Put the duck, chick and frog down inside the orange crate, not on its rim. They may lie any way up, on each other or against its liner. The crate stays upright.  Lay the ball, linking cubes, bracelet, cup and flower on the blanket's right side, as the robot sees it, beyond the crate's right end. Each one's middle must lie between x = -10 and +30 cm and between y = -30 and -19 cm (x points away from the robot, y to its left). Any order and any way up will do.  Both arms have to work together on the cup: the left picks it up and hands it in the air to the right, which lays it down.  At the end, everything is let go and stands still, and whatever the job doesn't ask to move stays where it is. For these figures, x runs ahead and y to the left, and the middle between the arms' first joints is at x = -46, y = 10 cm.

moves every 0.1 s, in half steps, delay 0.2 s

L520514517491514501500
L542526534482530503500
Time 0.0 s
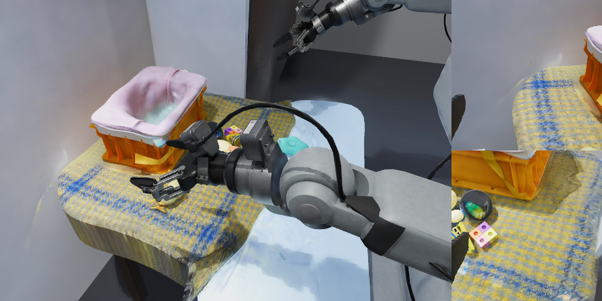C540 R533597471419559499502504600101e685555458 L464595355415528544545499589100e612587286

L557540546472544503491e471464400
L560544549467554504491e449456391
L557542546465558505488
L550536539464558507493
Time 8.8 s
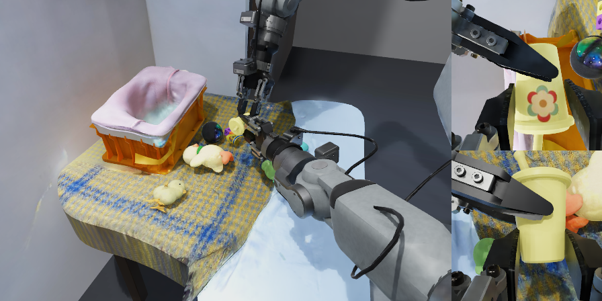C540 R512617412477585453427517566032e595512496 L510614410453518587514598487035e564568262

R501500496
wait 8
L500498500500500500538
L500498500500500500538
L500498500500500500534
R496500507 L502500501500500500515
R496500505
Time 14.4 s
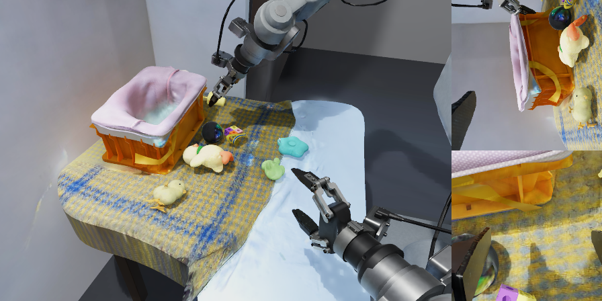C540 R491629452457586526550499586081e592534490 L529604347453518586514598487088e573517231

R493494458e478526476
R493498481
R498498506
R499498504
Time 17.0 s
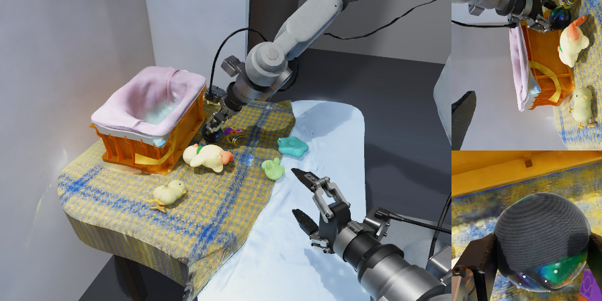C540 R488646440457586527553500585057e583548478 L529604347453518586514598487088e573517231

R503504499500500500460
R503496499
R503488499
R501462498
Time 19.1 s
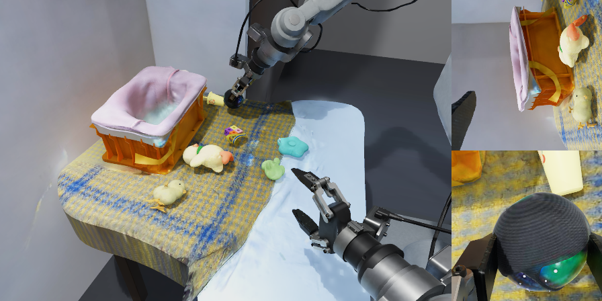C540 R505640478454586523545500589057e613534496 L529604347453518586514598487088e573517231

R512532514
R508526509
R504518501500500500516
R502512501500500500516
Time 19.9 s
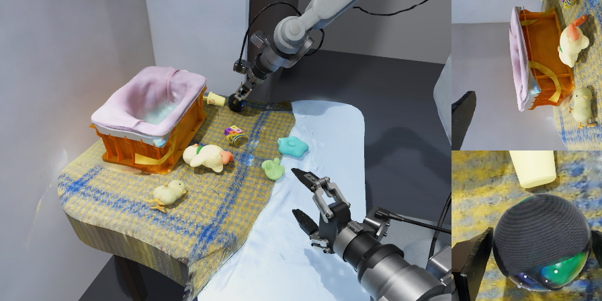C540 R507645481454586523545500589072e614535496 L529604347453518586514598487088e573517231

R503506499
R502504501
hold
hold
R501462498499502497506
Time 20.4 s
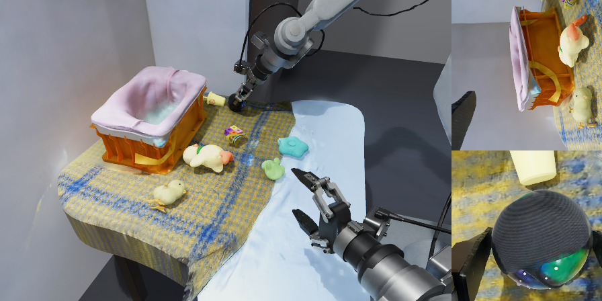C540 R508646481456587523546500589072e615534497 L529604347453518586514598487088e573517231

R500422494499504497506
R482402444495516496500
R478416392490528493500
R469448347487532489494e410562459
R471474348487536488494e393574441
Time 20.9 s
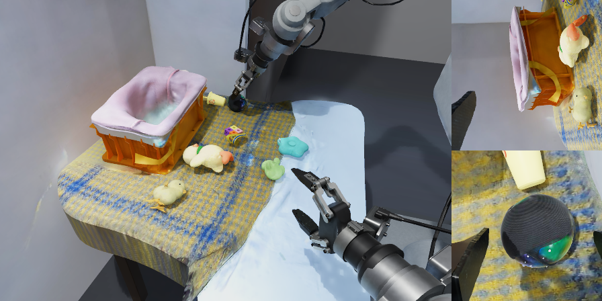C540 R507631469466590527559499580077e608536494 L529604347453518586514598487088e573517231

R481496370487528489494
R486500407492518493500
R490500459499510497500
R492498485
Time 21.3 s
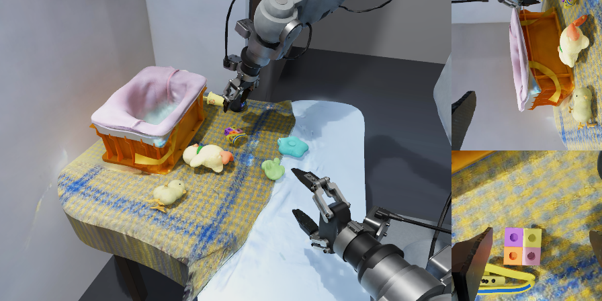C540 R505630447476594525572500569071e595544487 L529604347453518586514598487088e573517231

R496498505
R497496503
R497496501
hold
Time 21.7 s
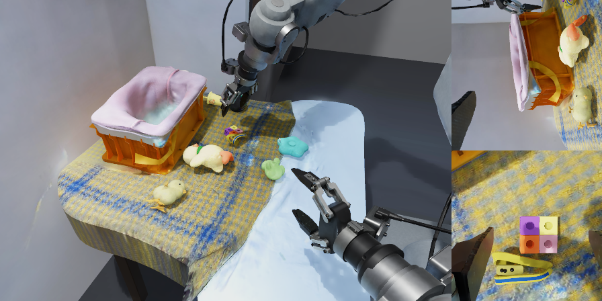C540 R504630445477594526573499568071e591547484 L529604347453518586514598487088e573517231

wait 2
R499534502
R499568502
R510588503
R510580503
R507560504
R508544502
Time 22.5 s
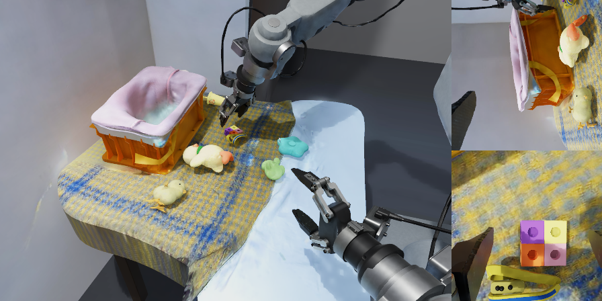C540 R503643446475593526573500569071e591550482 L529604347453518586514598487088e573517231

R504524501500500500460
R503510499498500499460e496494501
R503504499498500499460e495492503
R501500504500500500460
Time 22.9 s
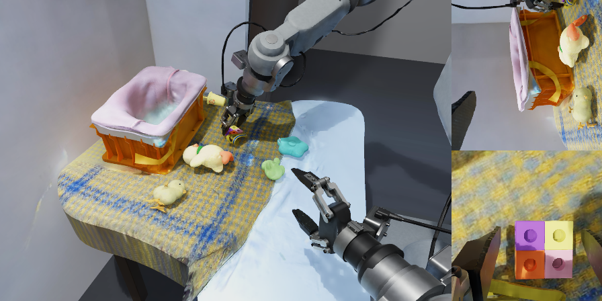C540 R504648445476594525573500568043e591552481 L529604347453518586514598487088e573517231

R501502503501500498460
R501500503500500500460
R500492500
R502484501
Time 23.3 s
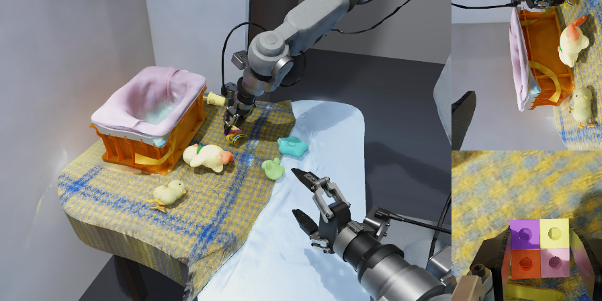C540 R504648446476594525573500568043e591550481 L529604347453518586514598487088e573517231

R501462498
R498442499
R495430496
R495430496
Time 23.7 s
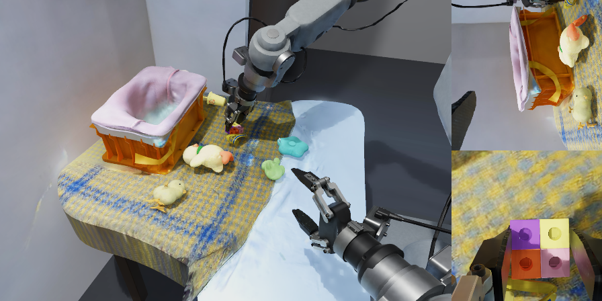C540 R505642446477594526573500568043e591548483 L529604347453518586514598487088e573517231

R496456494e491474510
R495482496e490484505
hold
hold
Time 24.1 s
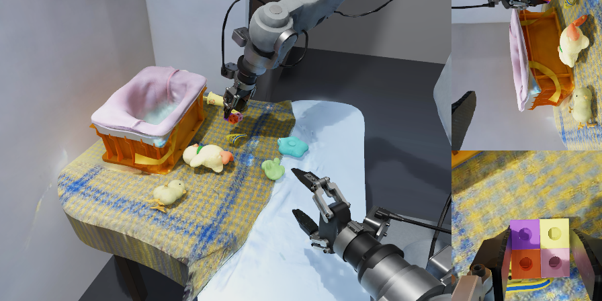C540 R504633446476594525573500568043e591544485 L529604347453518586514598487088e573517231

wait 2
R515506524500496500490
R530510550500494500490
R553520582503488499490
R563526592501480498490
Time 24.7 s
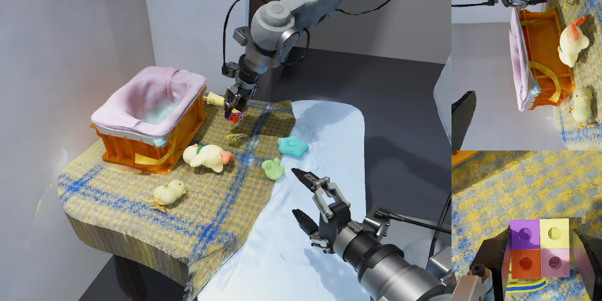C540 R506634451475594525571501570043e596542488 L529604347453518586514598487088e573517231

R566532590501482496490
R558534582501486498490
R543536556500490500490
R534538545
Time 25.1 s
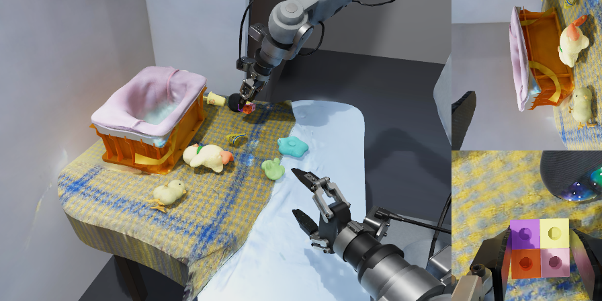C540 R516639468472594521562501579043e610536495 L529604347453518586514598487088e573517231

R520536521
R515532518
R510526509e506516496
R504522506e504518495
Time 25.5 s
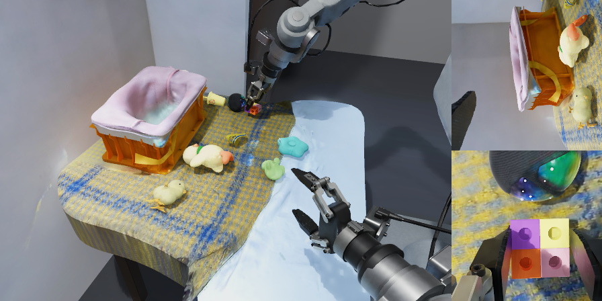C540 R521645473471594521560501580043e615534497 L529604347453518586514598487088e573517231

R502516501501500498516
R499510502501500498516
R499504502500500500514
R501502503500500500505
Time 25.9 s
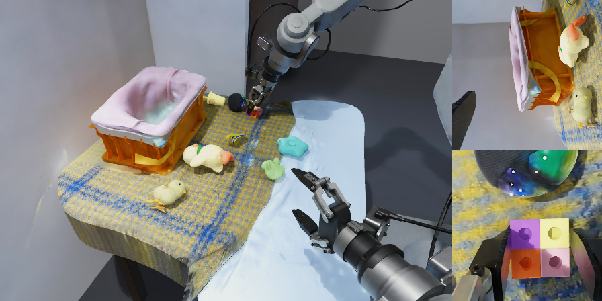C540 R521648474472594521560500580055e616536496 L529604347453518586514598487088e573517231

hold
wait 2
R500466500500498500500
R499430497500496500500
R481414469499468502500
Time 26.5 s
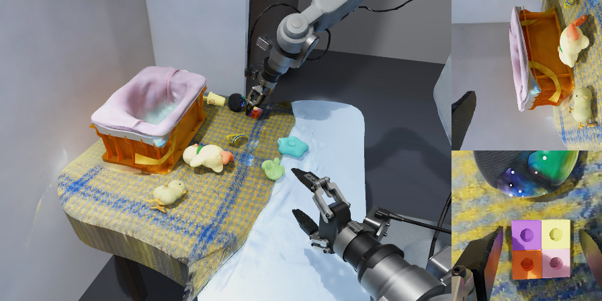C540 R522647474473594521560499580058e617535497 L529604347453518586514598487088e573517231

R471422440499440502500
R472448430499432502500
R476468431499432502500
R480484433500432500500
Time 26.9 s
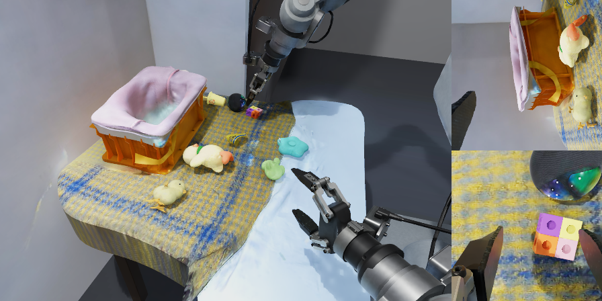C540 R518632465467594510529500596058e618529498 L529604347453518586514598487088e573517231

R480488439500432500500
R477492440500432500496
R476494444503434499500
R474494443504434499495
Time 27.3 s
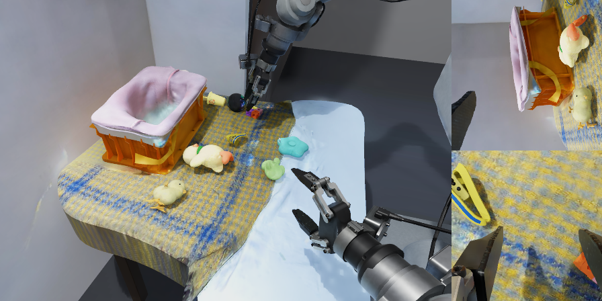C540 R513630449466594489473501596056e611523499 L529604347453518586514598487088e573517231

R471496438502434501500
R475498441502448501500
R475498448502462501500e427468479
R484498470500480500500e454472485
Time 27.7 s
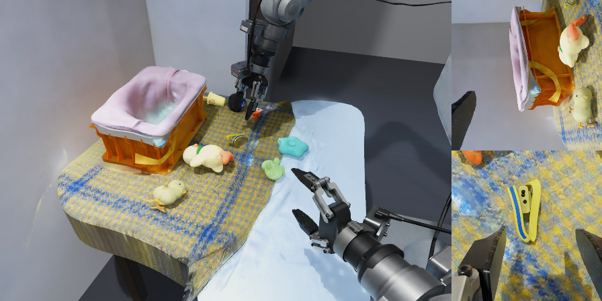C540 R509629437473594478438500579053e600517497 L529604347453518586514598487088e573517231

R492498499
R499502510
hold
hold
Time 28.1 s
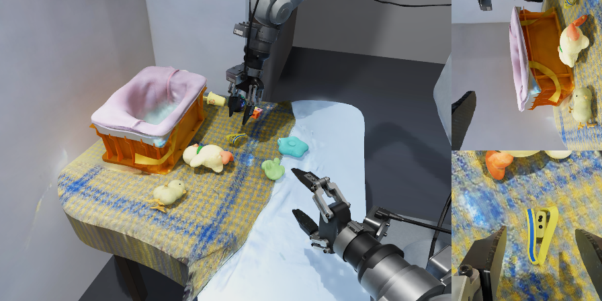C540 R508629433475594476431500573053e593514495 L529604347453518586514598487088e573517231

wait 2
R497534501500504500500
R495568503500508500500
R504586499501506498500
R506580500
R506560502e469510484
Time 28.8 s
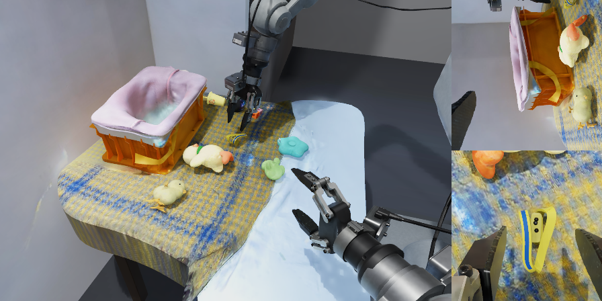C540 R506640433473593477434500575053e590518493 L529604347453518586514598487088e573517231

R503544503e471498486
R501520504503500499460
R499506504500502500460
R498500499500500500460
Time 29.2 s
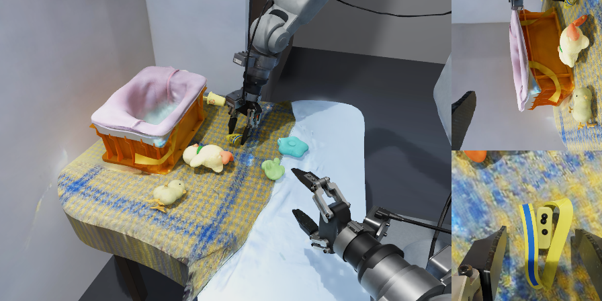C540 R507648433474594477434500575043e586520491 L529604347453518586514598487088e573517231

R500500500500500500477
R500500500500500500480
R501500498500500500480
R501500498500500500480
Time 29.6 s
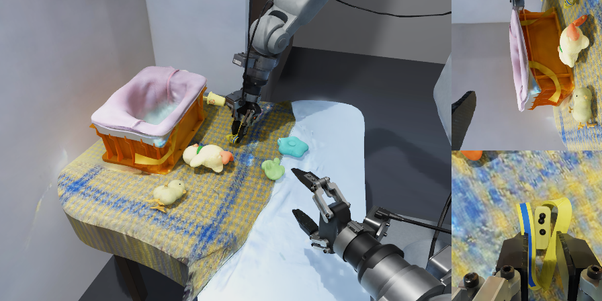C540 R507648433473594477434500575021e586520491 L529604347453518586514598487088e573517231

R501492498
R501484498
R499460497
R499442497e506456508
R496430494e506448508
R499432497
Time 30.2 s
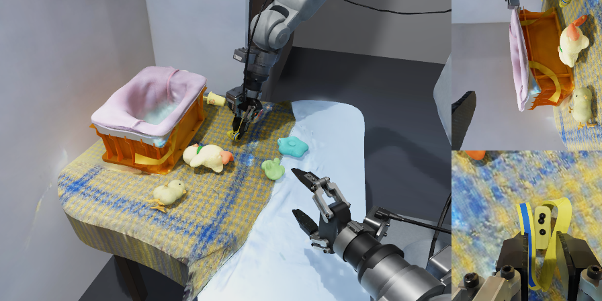C540 R507641434474594477435500576021e588516492 L529604347453518586514598487088e573517231

R501460496
R500484494
R502498494
R501498496
